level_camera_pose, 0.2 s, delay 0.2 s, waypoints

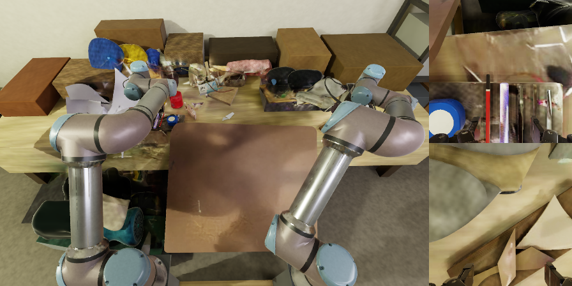R 685 845 858, -1 99 10, 100 1 1, 88. L -359 844 887, 0 100 0, -100 0 9, 64. Camera 922, -2 78 63, 100 2 0
R671711464499599510600501501088 L410711472500600500400500509064

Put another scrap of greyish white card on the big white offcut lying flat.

R671711464500599510600500502088 L410710472500600500400500509087
